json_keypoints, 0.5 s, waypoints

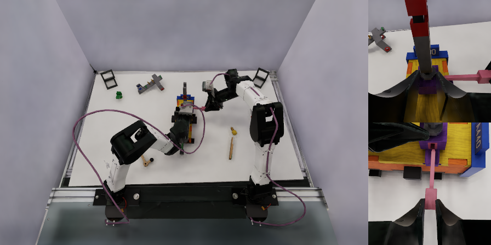R 413 -108 107, -1 82 -57, 100 0 -1, 16. L 401 -1 131, 99 -9 6, -9 -100 -4, 26. Camera -184 -1 961, 51 1 -86, 0 -100 -1
{"right": {"points": [413.4, -207.3, 175.4, 394.9, -108.5, 107.4, 430.6, -108.5, 107.1]}, "left": {"points": [282.1, 9.9, 123.8, 399.5, -23.7, 130.0, 403.5, 22.4, 131.7]}}

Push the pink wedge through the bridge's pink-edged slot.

{"right": {"points": [411.8, -193.7, 175.4, 401.3, -94.6, 107.7, 421.3, -94.5, 107.8]}, "left": {"points": [284.6, 6.9, 132.6, 402.1, -25.6, 143.2, 405.6, 21.1, 143.3]}}
